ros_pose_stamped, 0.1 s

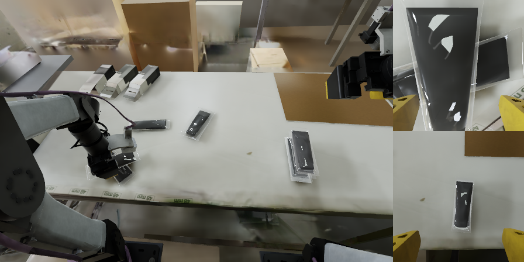R 277 -274 310, 49 1 -87, 0 -100 -1, 72. L 244 327 52, 0 4 -100, -86 -52 -2, 72. Camera -22 3 551, 63 8 -77, 7 -100 -5
right_pose: {position: {x: 0.2772, y: -0.2742, z: 0.3100}, orientation: {x: -0.967, y: 0.001, z: -0.255, w: 0.005}}
right_gripper: {position: 0.0716}
left_pose: {position: {x: 0.2440, y: 0.3267, z: 0.0517}, orientation: {x: -0.870, y: 0.492, z: 0.011, w: 0.018}}
left_gripper: {position: 0.0725}

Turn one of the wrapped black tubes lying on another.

right_gripper: {position: 0.0721}
left_pose: {position: {x: 0.2543, y: 0.3295, z: 0.0361}, orientation: {x: -0.868, y: 0.495, z: -0.005, w: 0.039}}
left_gripper: {position: 0.0717}
